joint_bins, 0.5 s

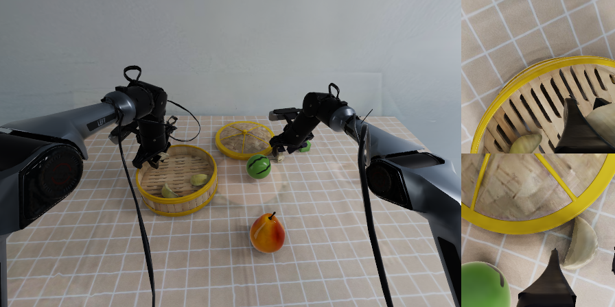R joints 12 145 -133 9 62 -11, 564 -152 33, 30 20 -93, 36 -93 -8, 53. L joints -13 123 -105 11 67 -84, 473 224 73, 19 14 -97, 91 -40 12, 20. Camera 12 33 502, 75 -2 -66, -2 -100 2

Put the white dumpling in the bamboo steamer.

129 138 121 127 126 128 33 128 132 133 129 121 127 88
